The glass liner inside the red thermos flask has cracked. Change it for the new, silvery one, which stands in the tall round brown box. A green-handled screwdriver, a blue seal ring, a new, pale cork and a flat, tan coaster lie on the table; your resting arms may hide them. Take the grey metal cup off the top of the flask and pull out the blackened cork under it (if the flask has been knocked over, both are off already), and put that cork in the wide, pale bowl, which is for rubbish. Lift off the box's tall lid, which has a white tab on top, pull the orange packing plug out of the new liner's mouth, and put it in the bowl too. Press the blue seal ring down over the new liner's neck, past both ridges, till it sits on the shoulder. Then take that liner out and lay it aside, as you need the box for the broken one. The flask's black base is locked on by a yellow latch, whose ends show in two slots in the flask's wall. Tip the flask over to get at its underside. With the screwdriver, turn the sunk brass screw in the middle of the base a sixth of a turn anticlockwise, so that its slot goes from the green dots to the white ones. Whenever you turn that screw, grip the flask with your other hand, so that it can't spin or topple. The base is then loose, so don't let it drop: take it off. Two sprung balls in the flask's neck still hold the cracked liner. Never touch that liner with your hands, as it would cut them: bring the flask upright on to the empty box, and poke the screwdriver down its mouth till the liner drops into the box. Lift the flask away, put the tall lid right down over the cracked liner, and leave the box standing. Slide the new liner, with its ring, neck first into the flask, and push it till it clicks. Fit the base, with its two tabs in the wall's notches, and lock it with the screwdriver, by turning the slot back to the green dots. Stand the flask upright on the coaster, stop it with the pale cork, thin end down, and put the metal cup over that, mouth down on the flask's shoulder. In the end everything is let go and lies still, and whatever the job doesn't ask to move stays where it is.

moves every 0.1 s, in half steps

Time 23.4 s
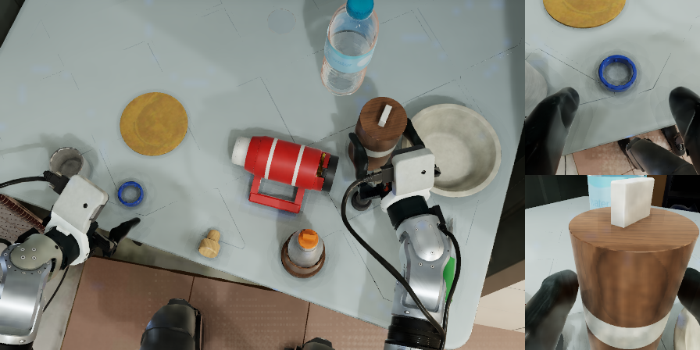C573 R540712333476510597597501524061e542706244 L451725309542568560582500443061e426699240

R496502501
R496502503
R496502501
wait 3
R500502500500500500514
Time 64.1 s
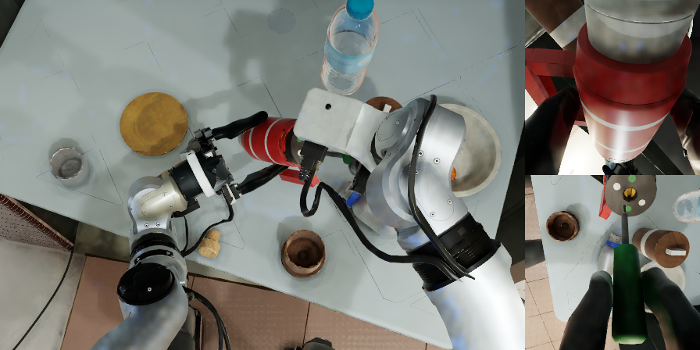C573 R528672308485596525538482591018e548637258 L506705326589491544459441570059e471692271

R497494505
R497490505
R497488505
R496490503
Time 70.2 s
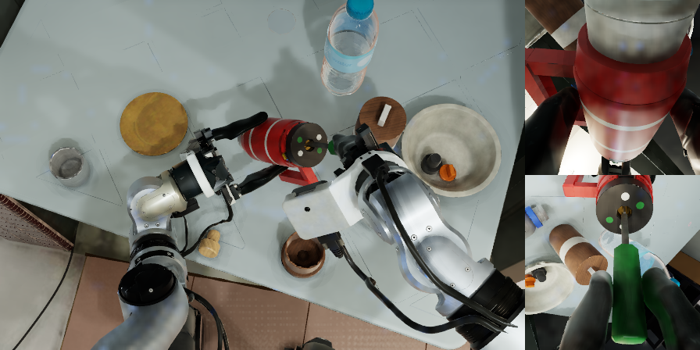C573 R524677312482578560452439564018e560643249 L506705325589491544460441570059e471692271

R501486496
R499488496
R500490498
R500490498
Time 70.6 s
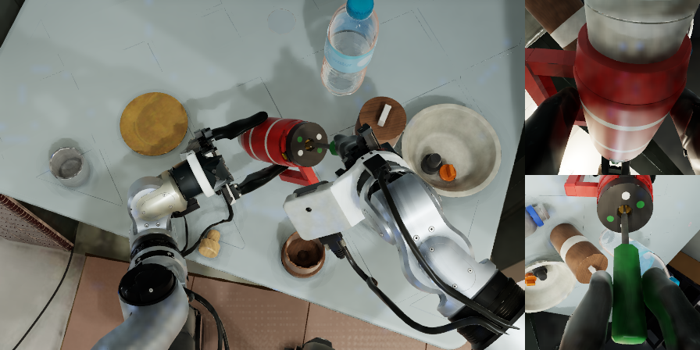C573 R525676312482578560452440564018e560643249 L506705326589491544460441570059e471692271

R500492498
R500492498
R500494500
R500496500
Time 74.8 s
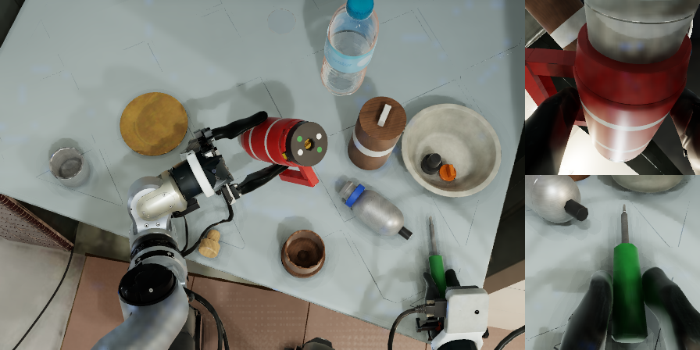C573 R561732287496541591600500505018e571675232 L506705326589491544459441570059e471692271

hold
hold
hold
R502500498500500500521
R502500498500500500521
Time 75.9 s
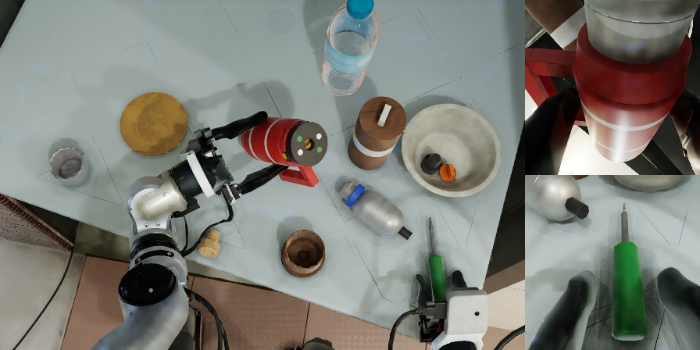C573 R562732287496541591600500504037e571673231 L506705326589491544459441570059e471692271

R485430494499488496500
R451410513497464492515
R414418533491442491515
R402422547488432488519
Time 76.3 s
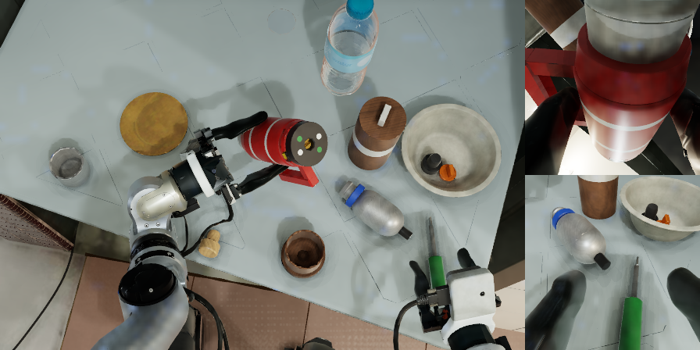C573 R555715291480542589597494524054e572661226 L506705326589491544459441570059e471692271

R404422547485432484512
R410422548483434480514
R415418550482438476509
R421414553480444473505
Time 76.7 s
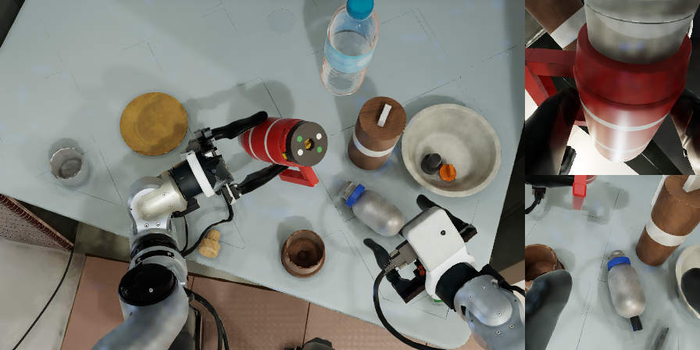C573 R539701300453553570577487562069e570656229 L506705326589491544459441570059e471692271

R423410554479448471500
R430408555479452467500
R434406557478456465500
R448422555483466470500
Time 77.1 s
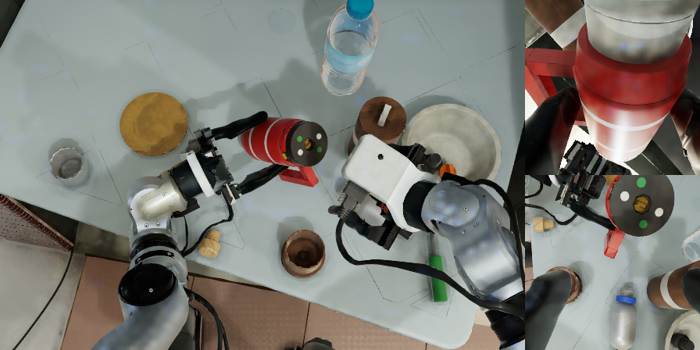C573 R525687309446572543549486586070e565650247 L506705326589491544459441570059e471692271

R457440551488476476500e434472585
R472468539496488488500e457492551
R478484530503496495500
R490488516
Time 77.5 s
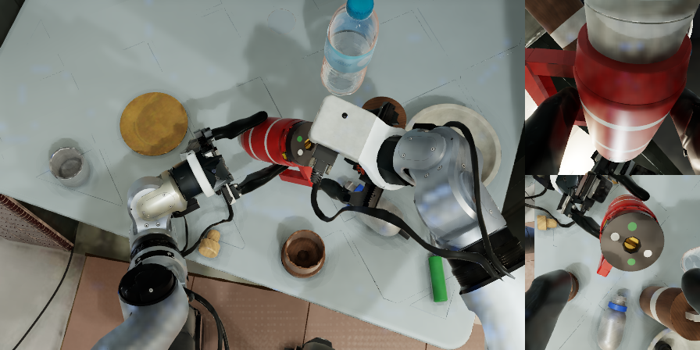C573 R520685314449579534541488590070e557647257 L506705326589491544459441570059e471692271

R489486510506498501500
R491482509506498501500
R491482509506498501500
R491482507506498501500
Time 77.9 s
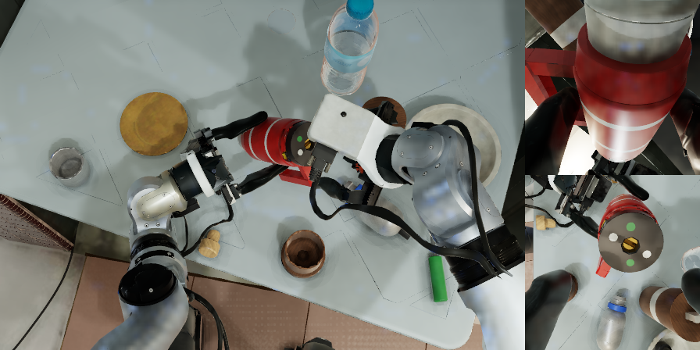C573 R520685314449579534541488590070e557648257 L506705326589491544459441570059e471692271

R491484505506498501500
R493486505
R494488503
R498492502
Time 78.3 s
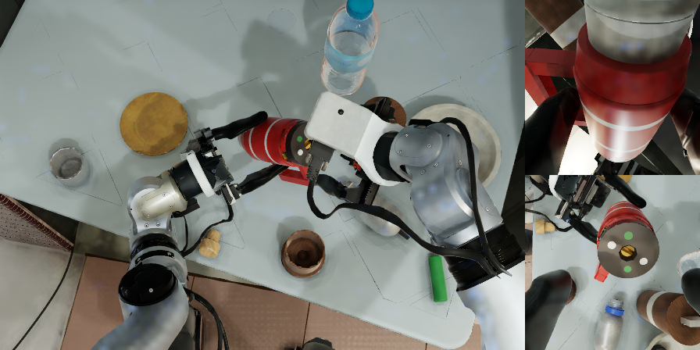C573 R519683315449578535541486590070e556647258 L506705326589491544459441570059e471692271

R498496500
hold
hold
R486522514
R472546527498500500500
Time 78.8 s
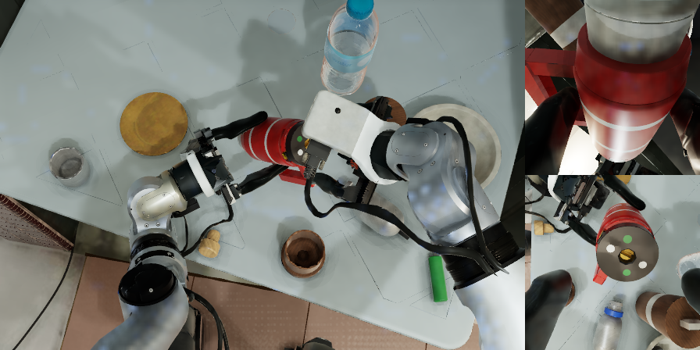C573 R517685316449579535540486591070e556648258 L506705326589491544459441570059e471692271

R474546526
R487530520
R498512510
R499508504
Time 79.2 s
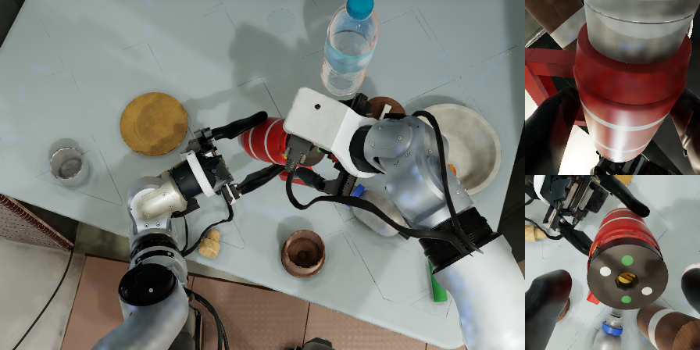C573 R514690319449579535540486591070e553651262 L506705326589491544459441570059e471692271

R500504502
R500504500
R502504500
R502504500
R502504500
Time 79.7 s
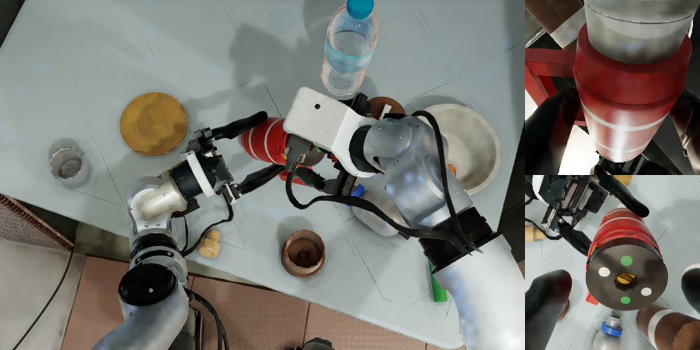C573 R514690319449578535540486591070e553651262 L506705326589491544459441570059e471692271

hold
hold
hold
R502502500498500500470
R500500500500500500470
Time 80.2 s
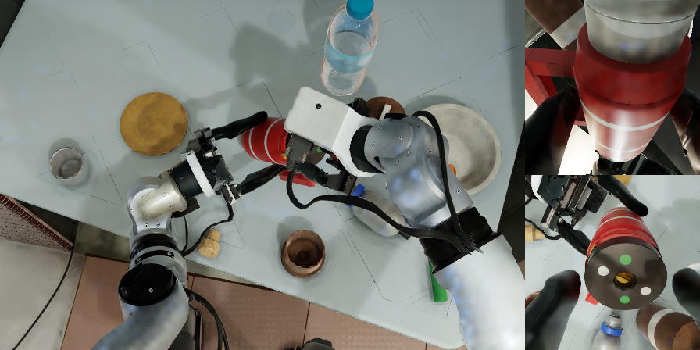C573 R514690319449578535540486590055e553651262 L506705326589491544459441570059e471692271

R500502500498500498483
R500502500500500498488
R500502500500500498488
R500500498500500500488
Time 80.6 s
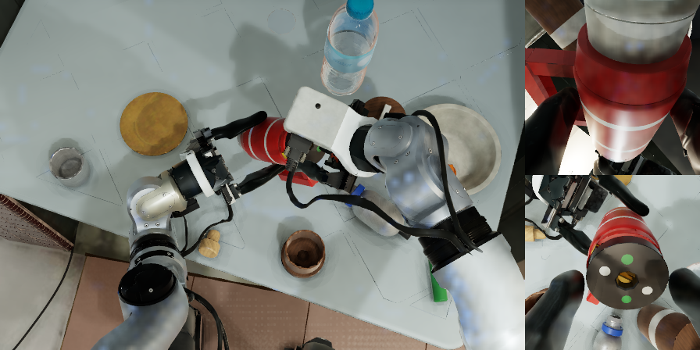C573 R514690319449579535540487591053e553651262 L506705326589491545459442570059e471692271

R509488493
R516476487
R522468485
R520464485
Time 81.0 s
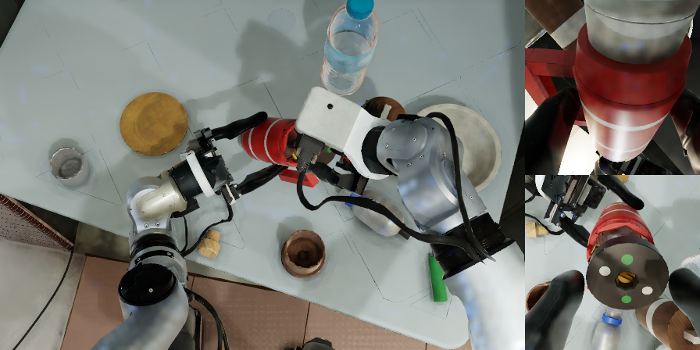C573 R518687317449579535541487590053e555649260 L506705326589491544460441570059e471692271

R531486463493500491490
R546508442487504482490
R551552421479506471490
R548586414474506465490
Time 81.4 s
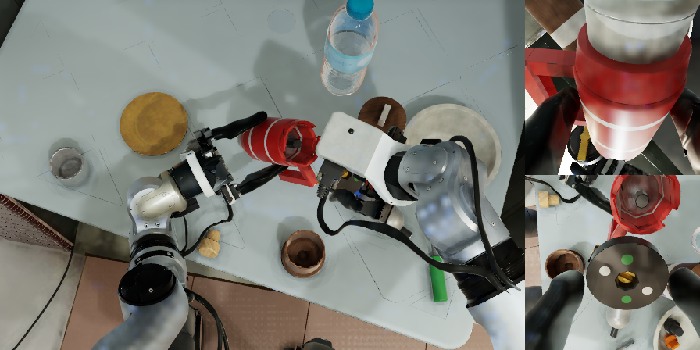C573 R526690307459586530543490590053e559647254 L506705326589491544459441570059e471692271

R547604412472504462490
R551606411470504462490
R553606409470502462490
R557604410470502462490
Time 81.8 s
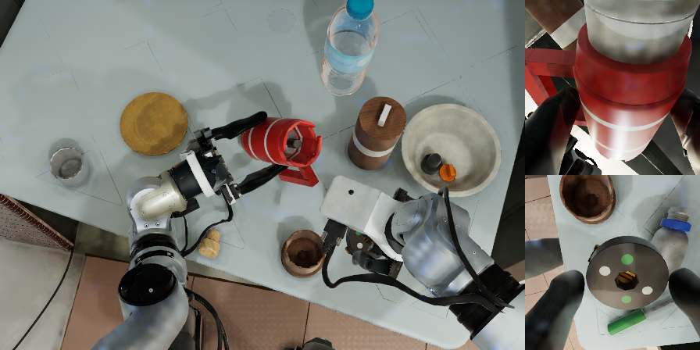C573 R535708291481597514544496590053e562649251 L506705326589491544459441570059e471692271

R555602413470500464490
R556600417472498464490
R540586441480498475490e505544509
R523572464487498484490e504544512
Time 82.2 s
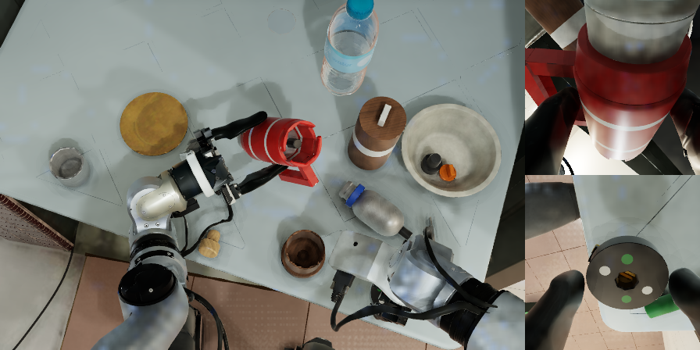C573 R543725277498600497544503590053e564655252 L506705326589491544459441570059e471692271

R509544491497498492490
R501524506
R501512506
R498506502
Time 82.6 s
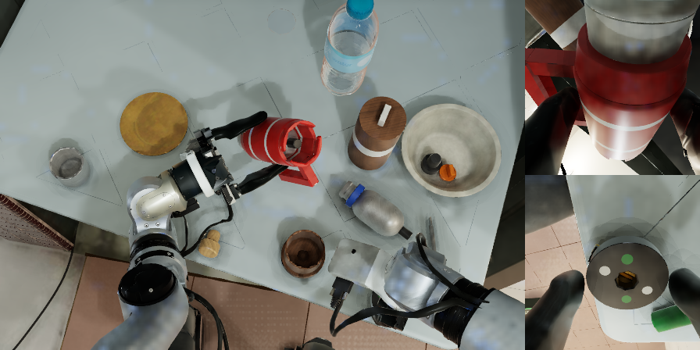C573 R544729277501600497544502590053e564659253 L506705326589491544459441570059e471692271

hold
hold
hold
R498502500502498502515
R498502500500498502515
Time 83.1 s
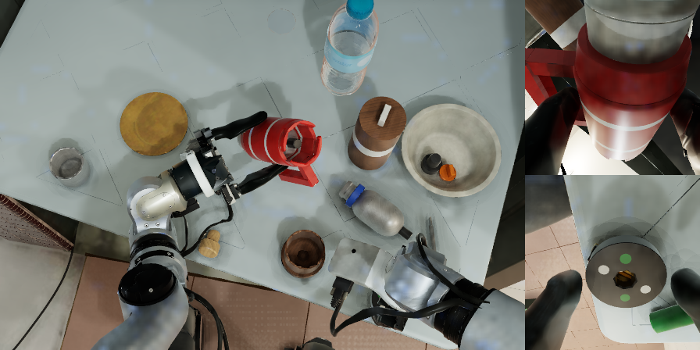C573 R544729278501600498544502590061e564659253 L506705326589491544459441570059e471692271

R498500500500498500511
hold
hold
hold
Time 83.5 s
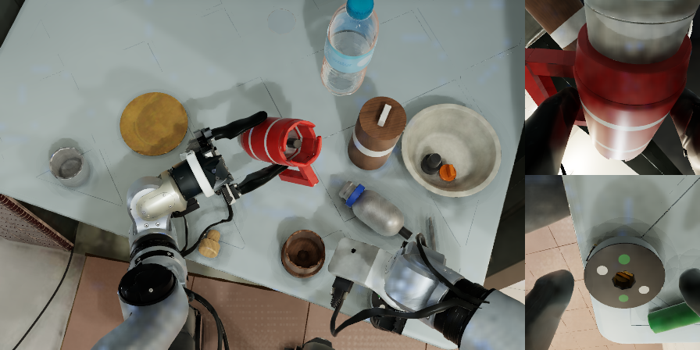C573 R544729278501600498543501590067e564659252 L506705326589491544459441570059e470692271

hold
R502478502505506509500 L509494507521502515490
R507458505511514517500 L519488515543502532490
R510458511521524529493 L528492512556508546490
R508472513524528539493 L531494507558510550490
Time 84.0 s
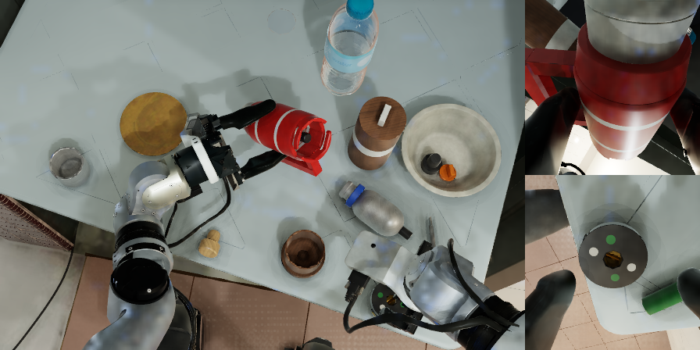C573 R547724279491599507553499585063e567657245 L509702329590496543471420553059e467691273

R508484515529532546490 L529496504560510549490
R507488519532534550493 L523494505562508547490
R511488521536536547491 L515490506564508545490
R514488524539538545493 L509486507565506543490
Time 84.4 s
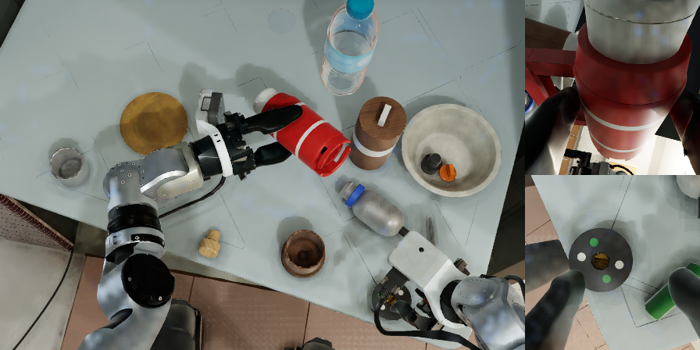C573 R549723280469591529570502571051e571657231 L514702329593507536499402522059e466689274

R518490524541542540490 L508484499567508540490
R521492519540546536493 L507484495569508538490
R524494514539550528500 L508484485568512536490
R528496512538552525500 L507482481570514534490
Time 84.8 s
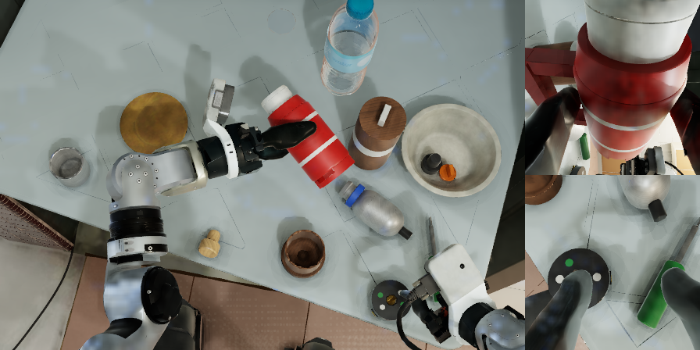C573 R553722283465574557587503550043e571658224 L516701326594515532521404484059e466692272

R533500507537556519500 L506480473572516532490
R535500505539558514500 L505480467571518530490
R536500499533556507500 L504478457573522527490
R536502497529552504500 L505476451573524525490
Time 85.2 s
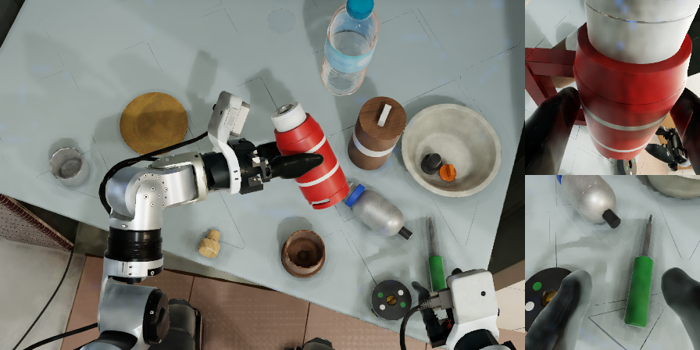C573 R558723284483557580598501521043e571659223 L517701319594523526533422447059e462697269

R525502494518538501500 L503478441574528523490
R519504493512528500500 L504478433574530521490e446520480
R513504492504516501500 L503480429574532521490
R505506491500506502500 L509476424572534519490
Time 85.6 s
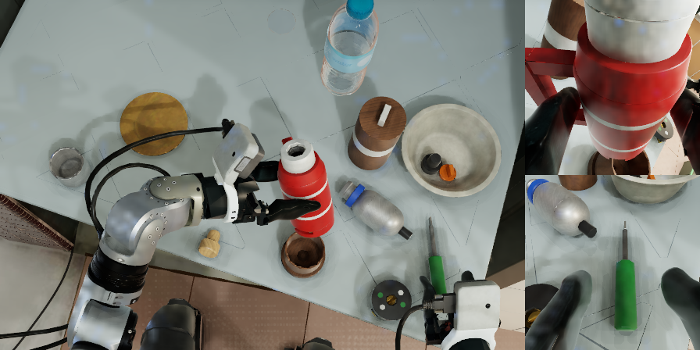C573 R561723285494550586600501506043e572662224 L516702307594531517530455416059e453700265

R504506489 L510474422571536517490
R504508489 L503478429572532519490
R504508489 L502488445559524513490
R504508489 L502498461543516506490
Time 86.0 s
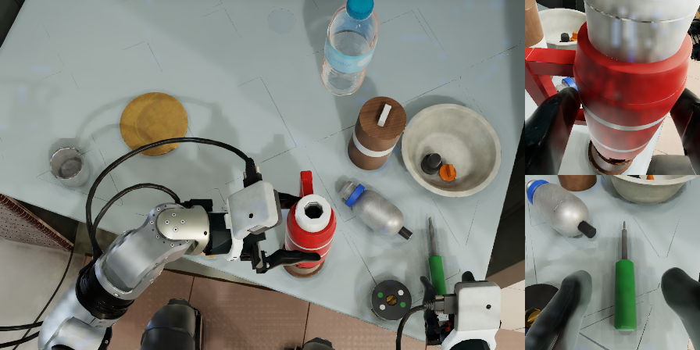C573 R561723284495550586600501506043e572662224 L517702295592539509514489402059e446700264

R505506491 L500502484526506498490
R503504493 L498498500517500495490
R504502497 L499488508513498492490
L496488511509496495490
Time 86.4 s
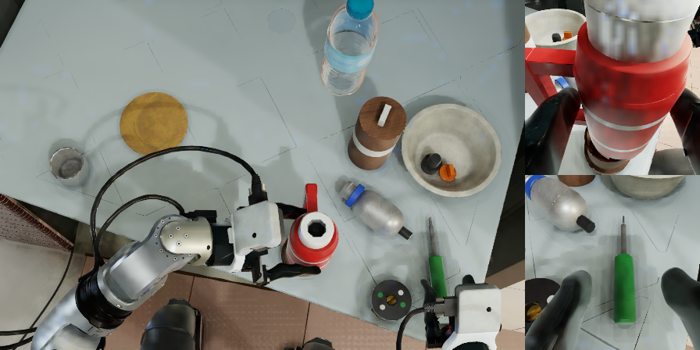C573 R561723283495551586600501505043e572662224 L518704292592539508510496401059e445700262

L494486511507494495490
L494486511507494495490
L494486511507494495490
L494486511507494495490
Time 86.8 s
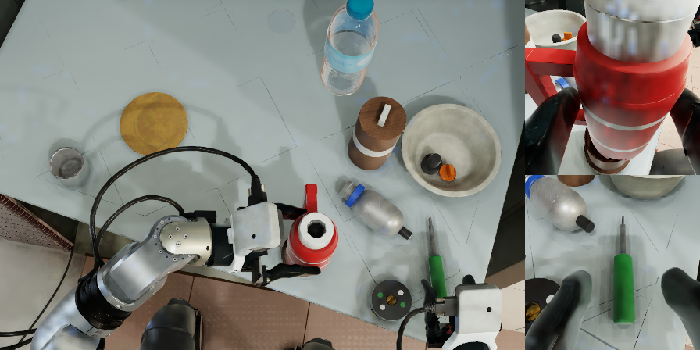C573 R561723283495551586600501505043e572662224 L518704292592538509511497401059e444700262

L496486511505494495490
L497488509504496497490
L499492504
L500496502
